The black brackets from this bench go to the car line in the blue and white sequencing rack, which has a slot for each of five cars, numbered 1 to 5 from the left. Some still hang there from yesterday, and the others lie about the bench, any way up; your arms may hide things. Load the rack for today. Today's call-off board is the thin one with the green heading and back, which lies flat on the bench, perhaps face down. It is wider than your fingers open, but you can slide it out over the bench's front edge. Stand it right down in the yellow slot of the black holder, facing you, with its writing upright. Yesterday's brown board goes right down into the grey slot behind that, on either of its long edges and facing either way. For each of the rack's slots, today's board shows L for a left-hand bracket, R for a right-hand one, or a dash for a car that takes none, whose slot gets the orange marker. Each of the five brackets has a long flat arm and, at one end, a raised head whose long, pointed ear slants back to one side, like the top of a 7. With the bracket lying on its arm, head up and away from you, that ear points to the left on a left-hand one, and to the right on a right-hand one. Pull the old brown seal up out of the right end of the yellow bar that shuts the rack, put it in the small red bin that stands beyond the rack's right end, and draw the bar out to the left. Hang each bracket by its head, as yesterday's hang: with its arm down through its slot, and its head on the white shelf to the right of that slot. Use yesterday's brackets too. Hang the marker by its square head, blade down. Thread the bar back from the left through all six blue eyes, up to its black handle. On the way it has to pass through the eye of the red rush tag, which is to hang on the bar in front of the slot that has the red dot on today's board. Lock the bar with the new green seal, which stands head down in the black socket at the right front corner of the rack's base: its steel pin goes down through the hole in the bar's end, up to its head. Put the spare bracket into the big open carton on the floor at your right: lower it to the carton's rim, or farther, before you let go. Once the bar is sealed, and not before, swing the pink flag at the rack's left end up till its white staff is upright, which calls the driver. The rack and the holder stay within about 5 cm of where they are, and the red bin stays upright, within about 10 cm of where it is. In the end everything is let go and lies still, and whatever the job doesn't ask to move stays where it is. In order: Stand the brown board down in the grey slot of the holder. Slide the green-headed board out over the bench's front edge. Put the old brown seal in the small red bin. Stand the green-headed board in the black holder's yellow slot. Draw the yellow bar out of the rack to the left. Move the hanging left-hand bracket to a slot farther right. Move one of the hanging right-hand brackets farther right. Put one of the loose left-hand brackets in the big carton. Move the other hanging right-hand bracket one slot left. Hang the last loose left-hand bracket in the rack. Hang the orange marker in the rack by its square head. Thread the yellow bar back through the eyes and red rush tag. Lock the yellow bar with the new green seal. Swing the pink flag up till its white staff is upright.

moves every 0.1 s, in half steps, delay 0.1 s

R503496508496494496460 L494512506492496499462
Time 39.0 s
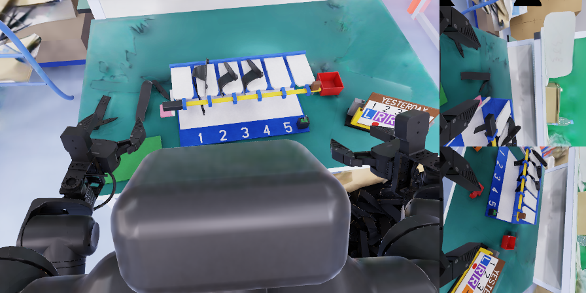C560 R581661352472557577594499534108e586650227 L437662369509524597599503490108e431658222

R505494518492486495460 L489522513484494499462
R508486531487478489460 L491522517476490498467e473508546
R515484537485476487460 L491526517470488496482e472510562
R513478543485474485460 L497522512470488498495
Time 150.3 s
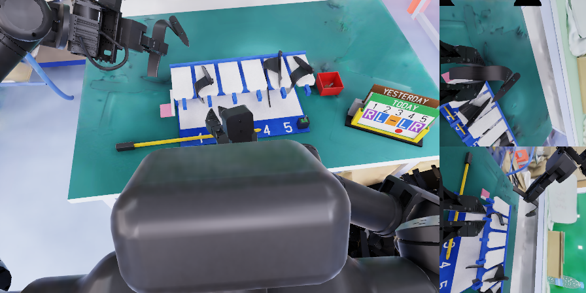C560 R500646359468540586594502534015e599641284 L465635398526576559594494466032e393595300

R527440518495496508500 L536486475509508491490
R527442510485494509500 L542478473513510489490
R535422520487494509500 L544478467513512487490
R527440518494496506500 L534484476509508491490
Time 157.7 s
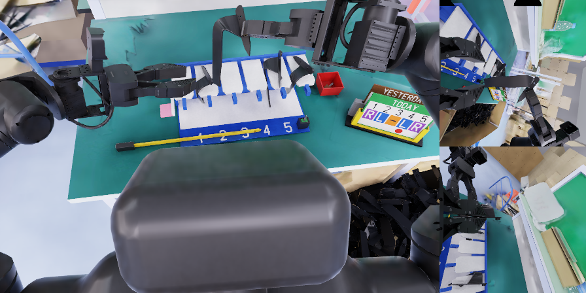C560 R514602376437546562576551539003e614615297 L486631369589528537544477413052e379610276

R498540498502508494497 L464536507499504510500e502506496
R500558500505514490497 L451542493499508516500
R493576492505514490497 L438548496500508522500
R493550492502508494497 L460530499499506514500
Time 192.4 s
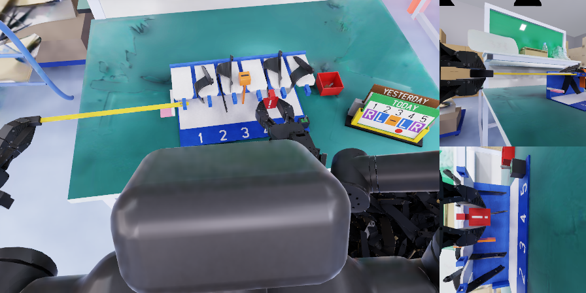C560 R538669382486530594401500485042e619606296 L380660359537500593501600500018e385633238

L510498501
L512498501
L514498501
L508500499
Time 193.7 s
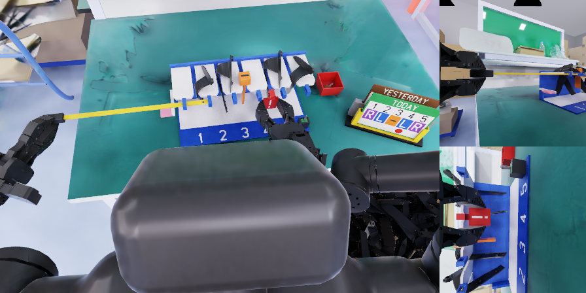C560 R538669382486530594401500485042e619606296 L395660362537500593501600500018e393641232

L563498508
L550500504
L550498504
L563500508
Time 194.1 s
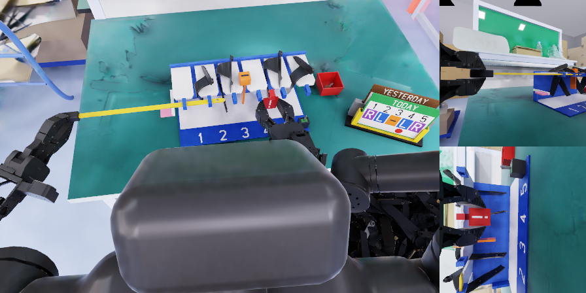C560 R538669382486530594401500485042e619606296 L405660363537500593500600500018e398644229

L550500504e514508493
L548498505e512506495
L559500508
L550500504
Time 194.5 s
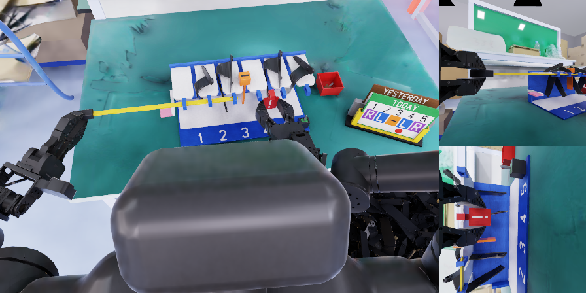C560 R538669382486530594401500485042e619606296 L415660365537500593500600500018e401647228

L542498503
L542498505
L544500505
L534498506
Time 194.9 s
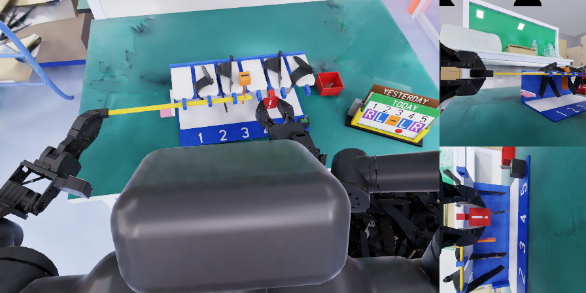C560 R538669382486530594401500485042e619606296 L423660365537500593501600500018e406649227

L520498503
L518498501
L518500503
L520500503
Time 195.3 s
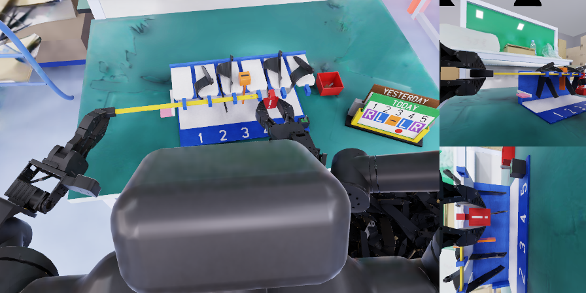C560 R538669382486530594401500485042e619606296 L427660366537500593501600500018e408651227

L518498503
L518498503
L518498503
L514498501
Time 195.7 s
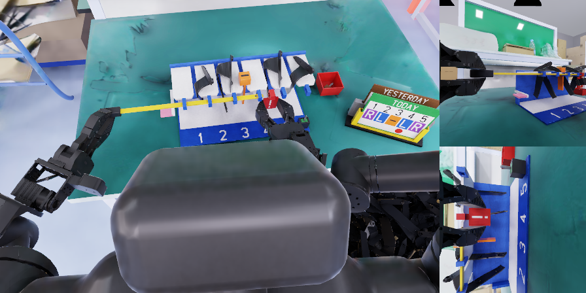C560 R538669382486530594401500485042e619606296 L430660367537500593501600500018e410652227

L508498501
L504500500
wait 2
L508500501
R498500500 L512500501
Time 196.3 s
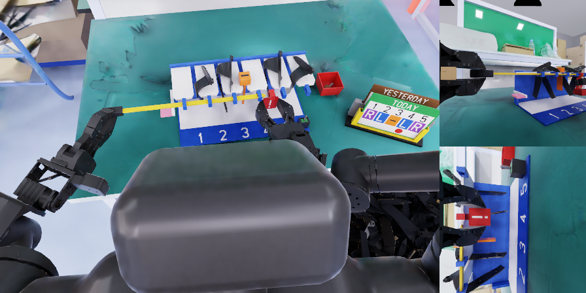C560 R538669382486530594401500485042e619606296 L432660367537500593501600500018e410652227

L514500501
R498500502502500500490 L514498501
L510498501
L510498501502502500490
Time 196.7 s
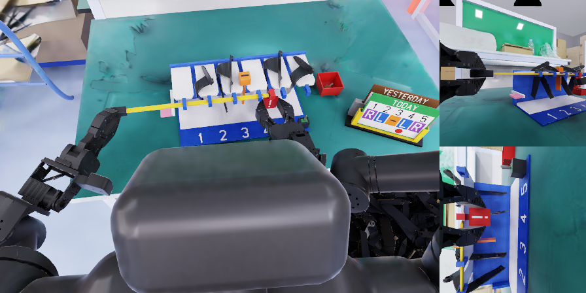C560 R538669383486529595401500485042e619607296 L434660367537500593501600500018e412653227

L512500503
L514502501
L514500501
L510498501
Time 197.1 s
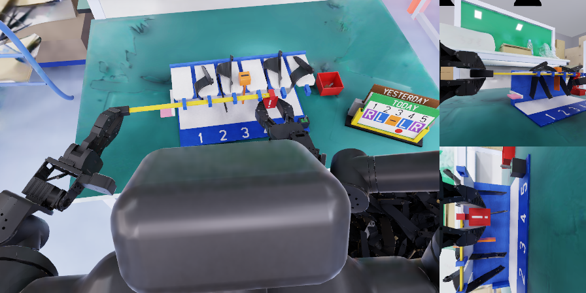C560 R537669383486529595401500485042e618607296 L436660367538499593501600501018e412653227

L510500501
L512500501
L514498503
L514498503
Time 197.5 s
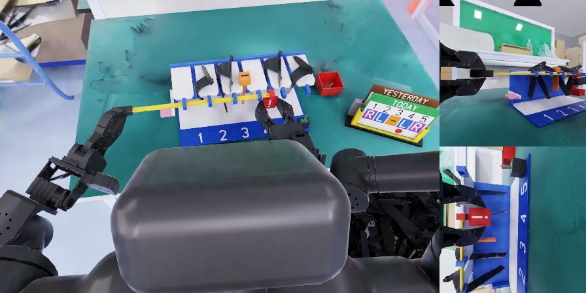C560 R537669383486529595401500485042e618607296 L438660367538499593501600500018e413654227

L508498501
hold
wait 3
L524500504
L547500507
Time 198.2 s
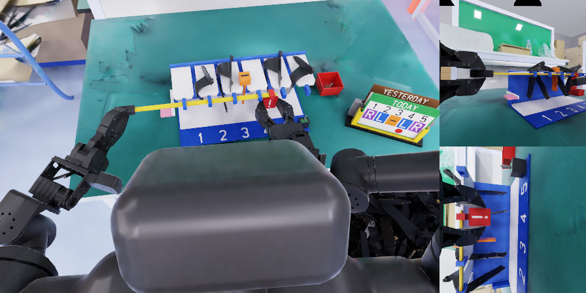C560 R537669383486529595401500485042e618607296 L440660368538499593500600501018e415654228

L563500508
R500502500 L567500509
L571498509
L569500507e510504505
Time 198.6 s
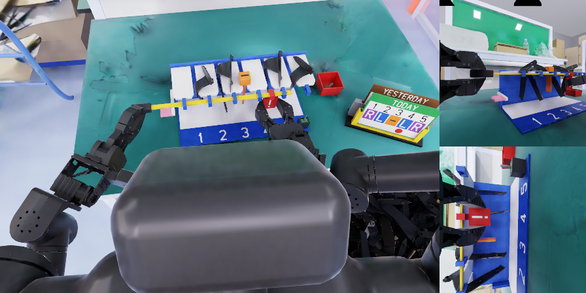C560 R537670383486529595401500485042e618607296 L452660370538499593500600501018e421657228

L544500505e490498503
L538500501
L538500503
L538500503
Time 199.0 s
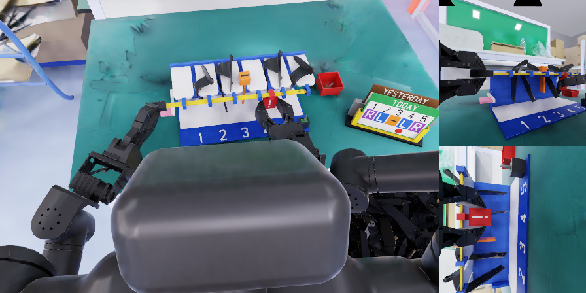C560 R537670383486529595401500485042e618607296 L461660371538499593500600501018e422658229

L530500504e492498507
L518500501e480496503
L516500501
L516500501
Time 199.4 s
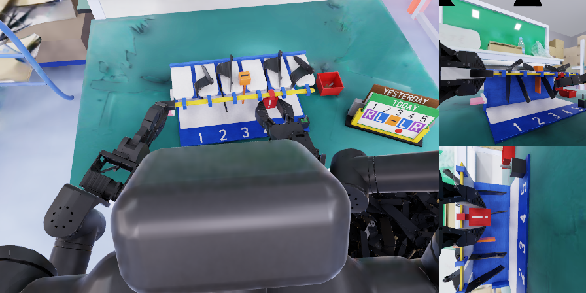C560 R537670383486529595401500485042e618607296 L466660372538499593500600501018e422658230

L516500501
L514500501
L512500501e486496505
L512500501e484496505
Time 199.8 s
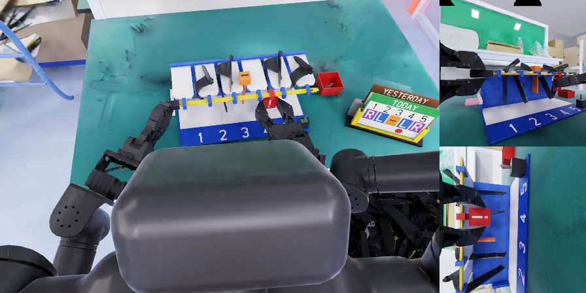C560 R537670383486529595401500485042e618607296 L469660372538499593501600501018e423658231

L514500501
L508500499
hold
hold
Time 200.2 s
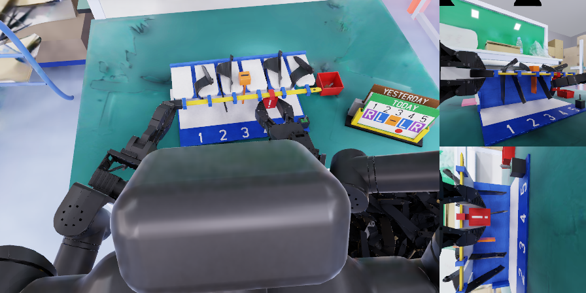C560 R537670383486529595401500485042e618607296 L471660372538499593501600501018e422658231

hold
R500500498500500500514 L500500500500500500514
R500500498500500500514 L500500500500500500514
R500500498500500500512 L500502500500500500512
R500498500500500500506 L500502500500500500505
R504492476 L493502480
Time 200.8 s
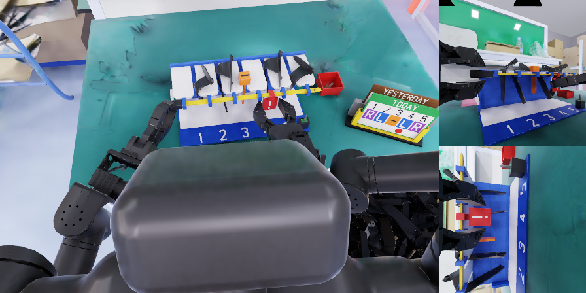C560 R537670382486529595401500485053e619607296 L471659372538499592501600501030e421658231

R509484451 L485502463e476484466
R509482435498502498500 L479502453e469478456
R507482431498506496500 L479502451
R502486450 L483502465
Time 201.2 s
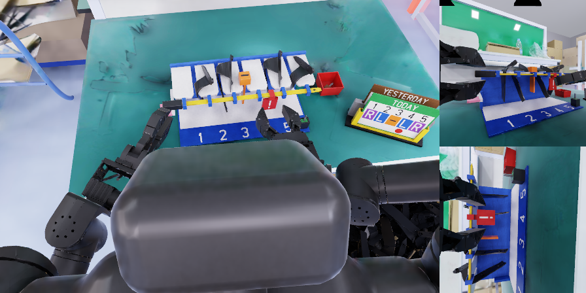C560 R539666373488529595401501487054e621606293 L468659365538499592501600501030e418655225

R492492467495516492500 L486502471
R490492473493530484500 L486500469
R464484472493530486500e434548555 L488502479
R468484476493530486500e425552551 L494500494
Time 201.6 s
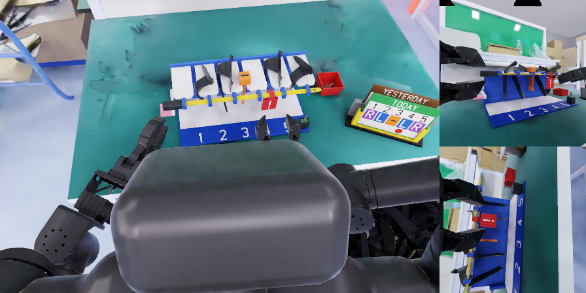C560 R539665365506533594401510503054e616610296 L466660359538499592501600501030e416652219

R478484475491530487500 L498498500
R483488487493516492500
R515492483489530489500e397732297
R551482486481524493500e415680318
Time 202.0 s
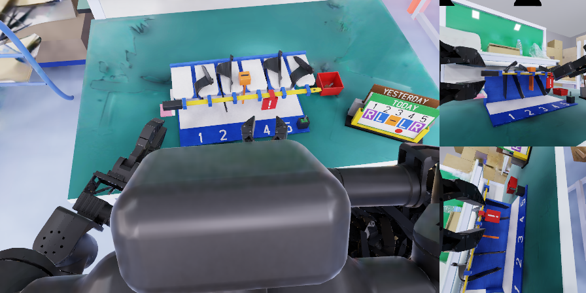C560 R531661362519534592403518514054e606627294 L465660358538499592501600501030e415651218

R593480489470522498500e435626340
R628476497466516498500e420600357
R604478499478512500500e420572395
R597496505486500507500e489526425
